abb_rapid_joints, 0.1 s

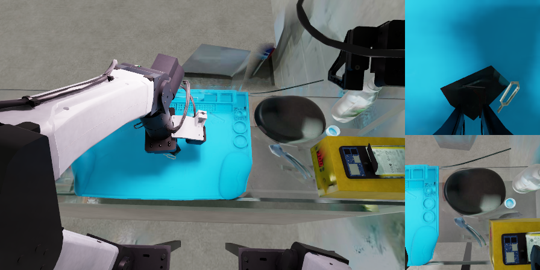R joints -13 77 98 -84 -7 -11, 275 -225 303, 46 1 -89, -1 -100 -2, 98. L joints -16 97 58 -50 0 69, 275 103 29, 2 0 -100, -100 -10 -2, 17. Camera 64 5 550, 41 1 -91, 3 -100 0
T_ROB_R: MoveAbsJ [-13.5,77.1,97.9,-84.0,-7.0,-10.9], vmax, fine, tool0;
T_ROB_R: g_MoveTo 98.2;
T_ROB_L: MoveAbsJ [-15.7,97.1,58.0,-49.6,-0.4,68.7], vmax, fine, tool0;
T_ROB_L: g_MoveTo 16.6;

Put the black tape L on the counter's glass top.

T_ROB_L: MoveAbsJ [-15.7,97.6,56.5,-49.0,-0.3,68.7], vmax, fine, tool0;
T_ROB_L: g_MoveTo 15.6;
